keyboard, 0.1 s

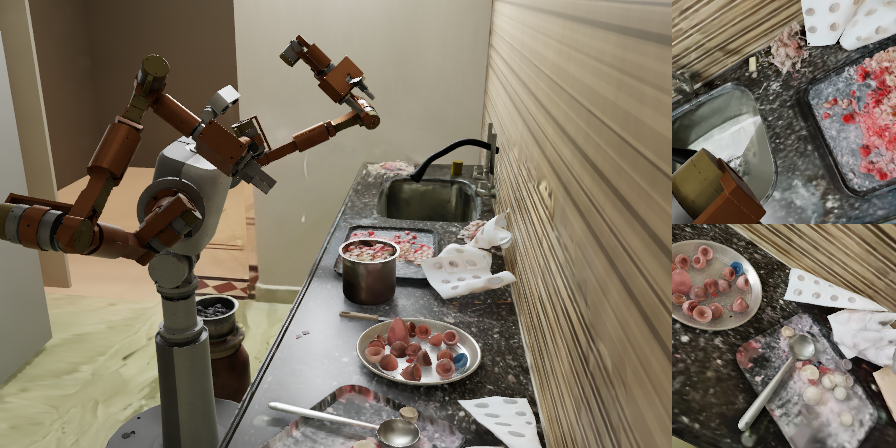R -135 360 1211, 79 61 -9, 21 -41 -89, 84. L 95 358 2130, 72 69 -10, -46 36 -82, 84. Camera 817, 0 34 94, 100 0 0

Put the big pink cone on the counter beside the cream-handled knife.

L> d1 f3 s6 j1
